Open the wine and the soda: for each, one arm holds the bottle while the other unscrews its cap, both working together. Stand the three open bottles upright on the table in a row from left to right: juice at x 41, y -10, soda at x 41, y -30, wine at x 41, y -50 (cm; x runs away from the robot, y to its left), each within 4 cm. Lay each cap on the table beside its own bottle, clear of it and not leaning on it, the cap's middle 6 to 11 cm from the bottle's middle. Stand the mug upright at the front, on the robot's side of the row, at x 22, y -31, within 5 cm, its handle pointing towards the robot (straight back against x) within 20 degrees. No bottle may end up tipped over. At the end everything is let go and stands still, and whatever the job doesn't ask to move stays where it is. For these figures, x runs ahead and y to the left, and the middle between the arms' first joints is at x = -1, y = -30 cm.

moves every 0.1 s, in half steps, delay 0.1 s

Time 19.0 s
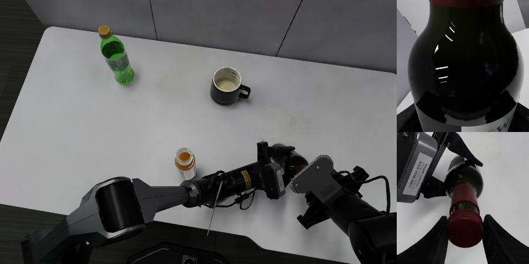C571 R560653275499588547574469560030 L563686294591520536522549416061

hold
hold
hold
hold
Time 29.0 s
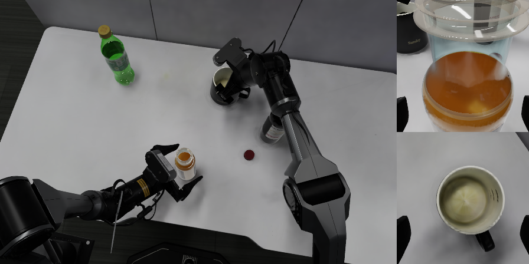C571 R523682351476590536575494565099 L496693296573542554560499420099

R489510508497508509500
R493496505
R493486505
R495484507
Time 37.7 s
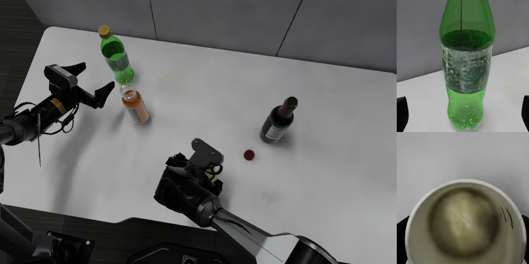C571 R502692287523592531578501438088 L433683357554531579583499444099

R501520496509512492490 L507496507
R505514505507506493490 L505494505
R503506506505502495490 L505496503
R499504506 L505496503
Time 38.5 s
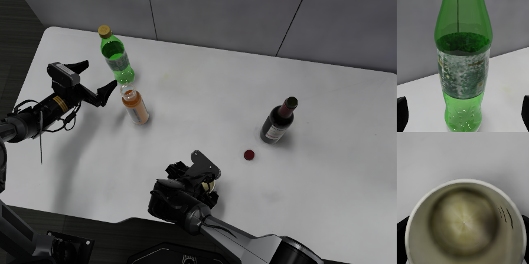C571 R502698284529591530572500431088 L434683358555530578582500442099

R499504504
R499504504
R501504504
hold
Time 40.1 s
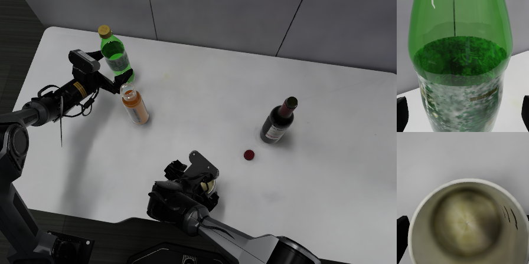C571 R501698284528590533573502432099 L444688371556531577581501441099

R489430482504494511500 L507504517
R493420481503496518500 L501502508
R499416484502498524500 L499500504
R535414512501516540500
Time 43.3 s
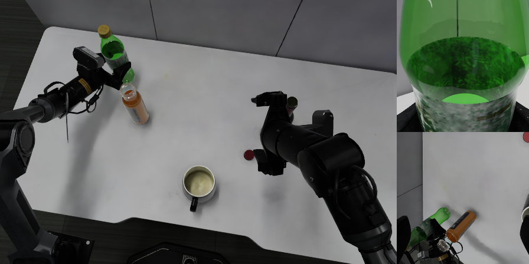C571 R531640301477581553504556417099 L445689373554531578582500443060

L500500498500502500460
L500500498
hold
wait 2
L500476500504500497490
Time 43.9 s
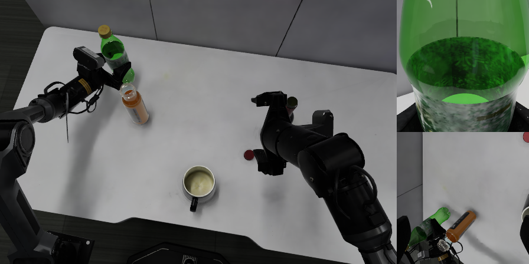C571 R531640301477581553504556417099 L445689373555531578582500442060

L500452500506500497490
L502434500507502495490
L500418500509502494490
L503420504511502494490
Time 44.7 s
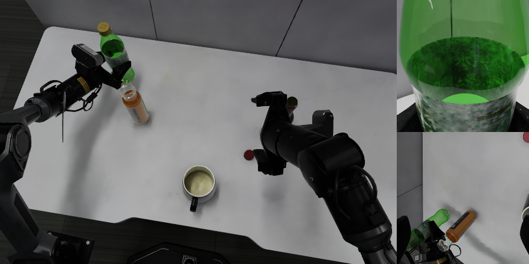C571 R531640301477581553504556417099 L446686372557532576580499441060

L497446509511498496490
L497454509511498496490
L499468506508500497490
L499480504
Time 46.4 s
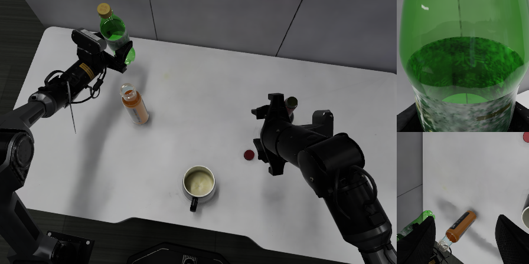C571 R531640301477581553504556417053 L451669379548521585585511449060

L625418451522504522490
L624448429516510522490
L621478415512514520490
L615520406507518519490
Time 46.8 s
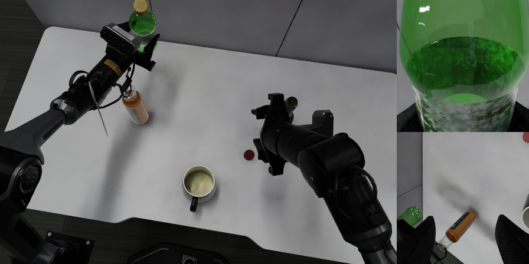C571 R531640301477581553504556417053 L475654369550513586581529448060

L611550403505520519490
R487502504498498498500 L598576399505522517490
R473504509497496496500 L590588399507522517490
R440516519491488495500 L574600400509520515490
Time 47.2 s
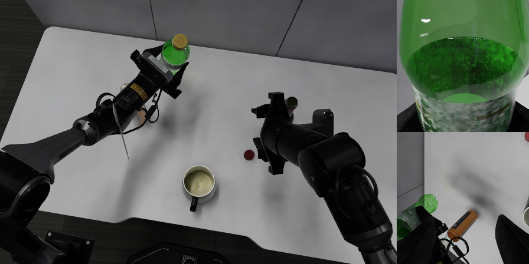C571 R530638302476580554504557418053 L492662353559516579571537440060

R412530522484482493500 L563614397509518517490
R401544524484480491500 L545608401507516517490
R398552520484480491500 L532598407507514517490
R429554515486486492500 L518572430506510513490
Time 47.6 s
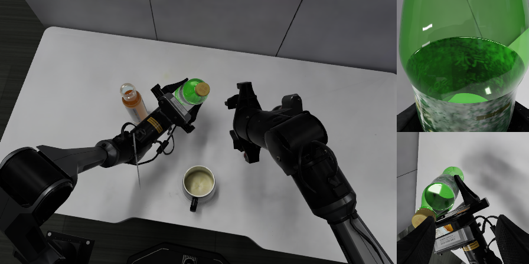C571 R517642307473583548513553416053 L500677338565518574562544435060

R462552513491494494500 L511550449506506509490
R485536505493498495500 L505530471505504507490
R492520501 L503518483503502506490
R496514499 L502516487
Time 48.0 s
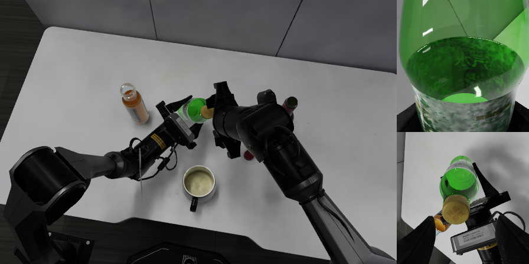C571 R510648309473586543518549415053 L501683331566518573559548435060

R496510499 L502518487
R496510499 L502516487
R496510499 L502518487
R498506498 L502516489
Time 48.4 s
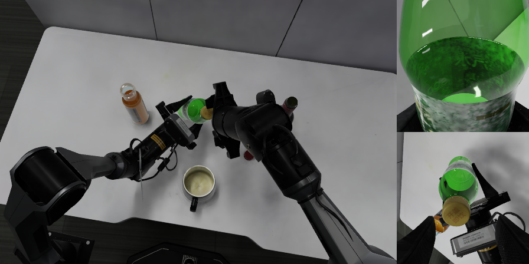C571 R510649309474586543519548414053 L501683331566518573559549435060

L503512493
L501506496
hold
hold
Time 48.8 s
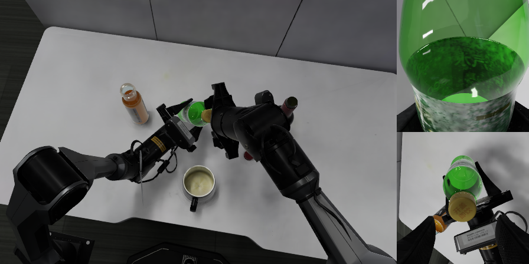C571 R509649309474587542519548414053 L502685330566519573558549435060

hold
R501506504
R499510506
R494520513
R489528518
R489532520
R489532520500500498500
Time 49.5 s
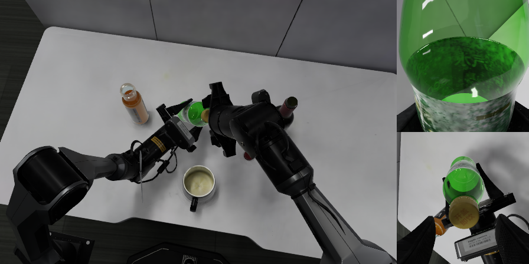C571 R508652311474587542519548414053 L501685330566519573558549435060

R494524513
R497516509
R497504505
hold
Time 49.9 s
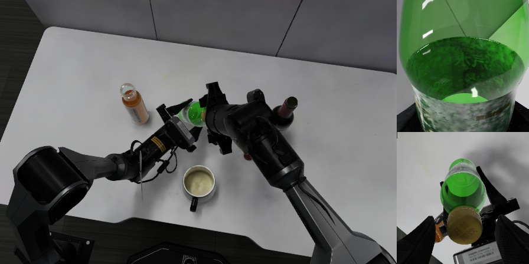C571 R507656313475587542519547414053 L501685330566519573558549435060

hold
hold
R500500502500500500460
R500500502500500500460
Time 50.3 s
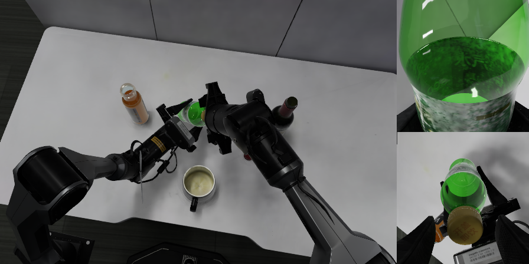C571 R507656313475587542519547414046 L501685330566519573558549435060

R500500502500500500462
R500500502500500500471
R500500502500500500471
R500500500500500500471
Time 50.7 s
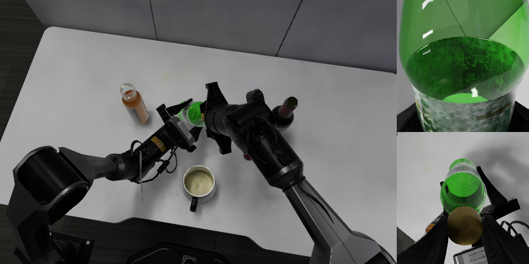C571 R507656313475587542519547414030 L501685330566519573558549435060

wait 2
R500500502503488495490
R500498500508476488490
R500498500515446473490
R500498500524422461490
R502498500530404450490
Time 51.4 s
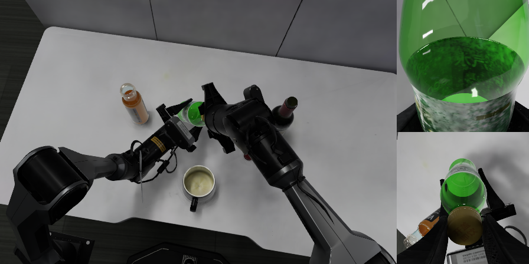C571 R507656313475587542537548421030 L501685330566519573558549435060

R500498500531396446490
R502498498531394446490
R502498498533392445490
R502494498533392445490
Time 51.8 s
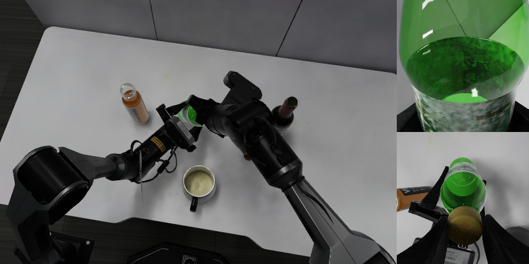C571 R507656314475588541584541465030 L501685330566519573558549435060

R504494497533392445490
R503492495533392445490
R503490495533392445490
R505490493533394445490 L504496499
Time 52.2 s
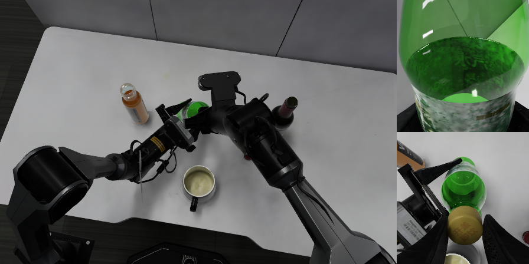C571 R507656314475588541595514527030 L501686330565520573558549435060

R505488493533394445490 L504494499
R506482491530406452490 L504494499
R507474484525420459490 L504494499
R509472484516450475490 L502494500
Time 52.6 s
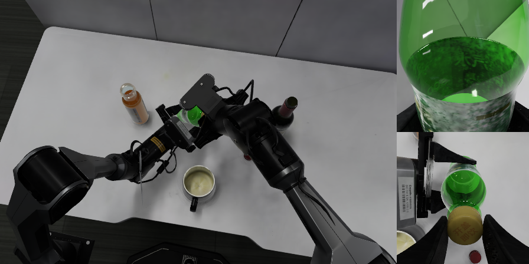C571 R507655313476588541560480578030 L501686330566520573558549435060

R508472486510476488490
R505476491506492497490 L499498504
R503480493 L499498504
R503482493 L499498504
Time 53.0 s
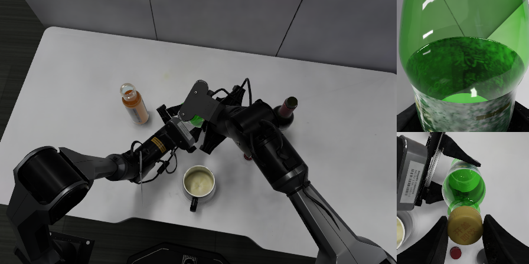C571 R507653312476588541551475583030 L502685329566519572557549434060

R503484493 L496500503
R503484493
R501488494
R499492496
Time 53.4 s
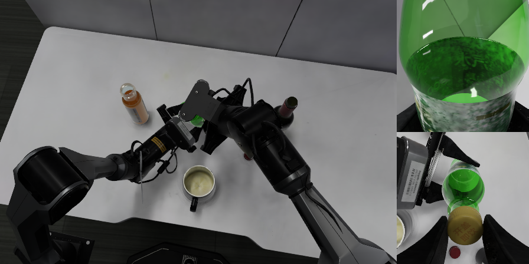C571 R508652311476587542551474582030 L502685329566519572557549435060

hold
hold
hold
hold
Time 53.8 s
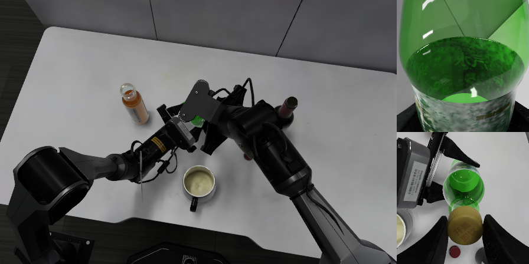C571 R508651311476587542550474582030 L502685329566519572557549435060

R502500498501490496490 L503500504493498495490
R503498495505482491490 L509498505484498489490
R506496491511460480490 L519492507466496478490
R508494486515444471490 L528488509449492466490
R511496480521422460490 L536492508438488460490
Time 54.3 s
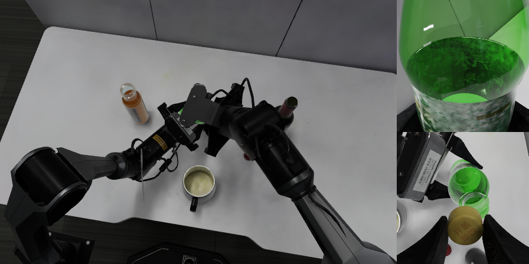C571 R508649310475587543531465588030 L503684331566523572564533431060

R514498475524410453490 L541500503431488457490
R514500475524410453490 L532520498452492470490
R512502476521418456490 L518536497473496485490
R509504482514440467490 L509538494489498496490
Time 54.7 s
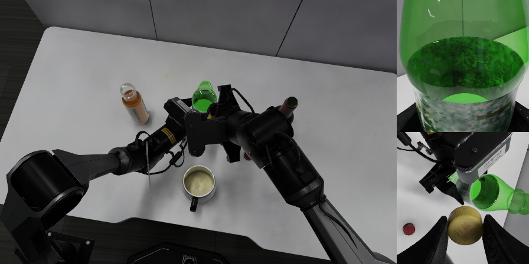C571 R510647307475587543482452586030 L508684332566530569572503430060

R507508484508458476490 L507536495
R505510491504478487490 L507524495
R503510493499490494490 L505514495
R501510496 L505510495
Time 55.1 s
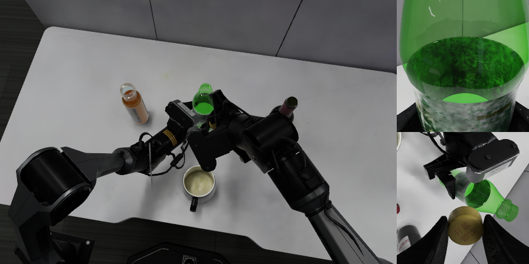C571 R511647305475587543457450575030 L508688332566531568572501430060

R501510496 L505508495
R501510496 L505510495
R502510498 L505510495
R502508498 L505510495
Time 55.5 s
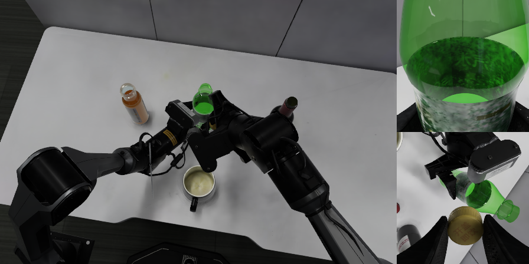C571 R511647305476587543456451575030 L508688332566531568572501430060

R502506498 L504508497
R500506498 L502504498
hold
hold
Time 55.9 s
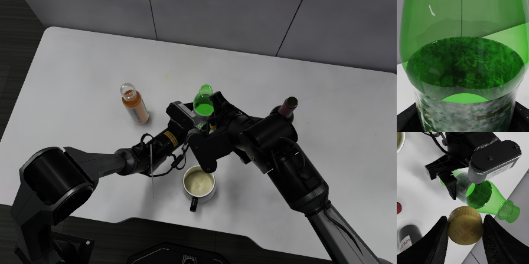C571 R511648305476587542456451575030 L508689332566531568572500430060

hold
hold
L500504500500502500540
L500506500498502500540
L500510498498500502532
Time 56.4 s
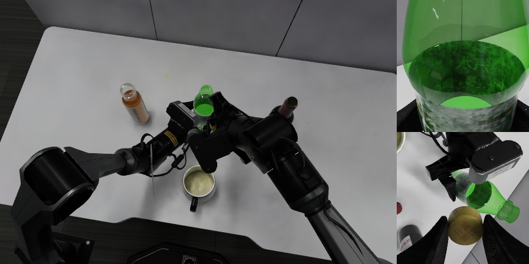C571 R511648305476587542456452575030 L509687332567529569572499431077

L493528493494500509512
L488532488492502512500
L483530483492502512500
L470524471492500512500
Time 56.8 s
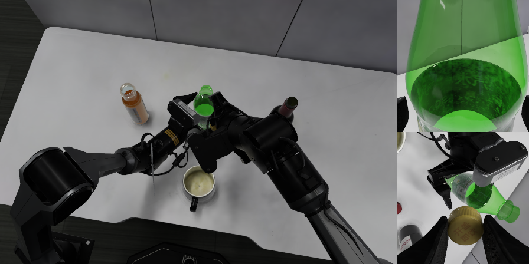C571 R511648305476587542456452575030 L510685333567525569572499431099

L458522461490500512500
L446518447490502512500
L436514438490502512500
L419506431486498515500
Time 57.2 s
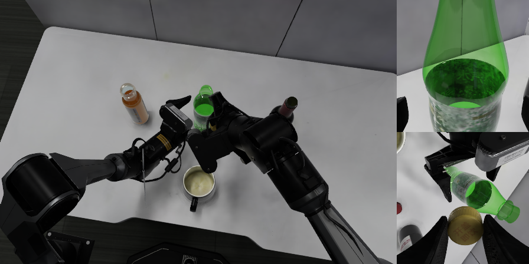C571 R511648305476587542456452575030 L504681327567525569572499431099

L404498428483496517500
L386488441474490523500
L373486458463484531500
R492514503496500499490 L361486462453478535500
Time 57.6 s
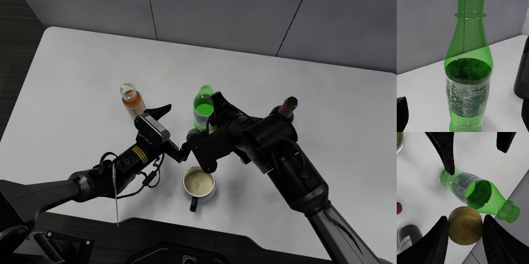C571 R511648305476587542456452575030 L491671318565529570574498432099

R485528507491500497490 L358488456449476535500
R460562513487496494490 L353492437449476535500
R438588519482492491490 L351490425451476533500
R414616519481484485490 L347486416453472531500
